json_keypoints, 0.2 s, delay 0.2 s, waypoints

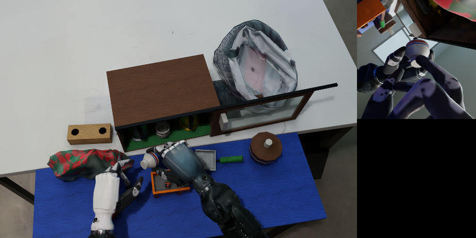R 458 74 127, 4 96 -28, 67 18 72, 43, tips -75 83 153, -81 143 162, -83 101 130, -110 121 131, -97 103 84. L 430 115 138, 40 -92 4, 76 36 55, 41, tips 66 92 155, 70 153 161, 74 111 130, 101 133 132, 88 112 84. Camera 140 38 957, 46 -5 -89, -11 -99 0
{"right": {"points": [452.9, -41.1, 161.0, 436.9, 68.2, 104.6, 479.0, 79.6, 149.6], "thumb": [-74.7, 82.8, 152.6], "index": [-81.1, 142.7, 161.8], "middle": [-82.8, 101.3, 129.7], "ring": [-110.3, 120.9, 130.8], "little": [-96.5, 103.3, 84.4]}, "left": {"points": [381.5, 224.4, 132.6, 452.5, 125.3, 154.3, 406.7, 103.7, 120.9], "thumb": [65.6, 92.3, 155.5], "index": [69.7, 152.5, 160.7], "middle": [73.8, 110.8, 130.0], "ring": [101.3, 133.0, 132.4], "little": [88.5, 111.9, 83.8]}}

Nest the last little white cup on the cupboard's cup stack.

{"right": {"points": [432.9, -42.1, 167.9, 431.3, 64.1, 107.4, 459.4, 74.6, 142.8], "thumb": [-74.8, 82.0, 152.7], "index": [-81.1, 143.6, 161.9]}, "left": {"points": [362.9, 236.6, 132.8, 436.0, 138.6, 156.0, 385.7, 115.0, 119.2], "thumb": [65.5, 92.9, 155.4], "index": [69.7, 151.7, 160.6], "middle": [73.7, 110.7, 129.9]}}
